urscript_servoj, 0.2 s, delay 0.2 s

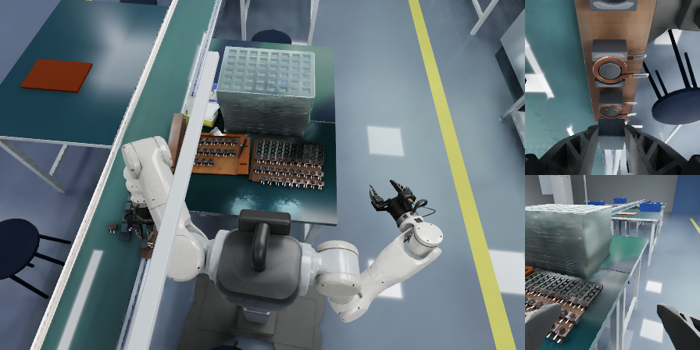R joints -98 -74 151 -118 1 39 81, 355 -410 259, 90 35 -26, 36 -93 -1, 82. L joints 150 63 -61 -94 -125 43 -32, 133 471 62, -62 -1 -79, 1 -100 0, 21. Camera -195 -9 1243, 49 3 -87, 9 -100 2
servoj([-1.7086, -1.2982, 2.6269, -2.0644, 0.0120, 0.6830, 1.4157]) # right
rq_move(0) # right
servoj([2.6217, 1.0971, -1.0569, -1.6487, -2.1781, 0.7590, -0.5622]) # left
rq_move(191) # left

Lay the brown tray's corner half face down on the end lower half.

servoj([2.6874, 1.1135, -1.0586, -1.6126, -2.2088, 0.7285, -0.5780]) # left
rq_move(218) # left
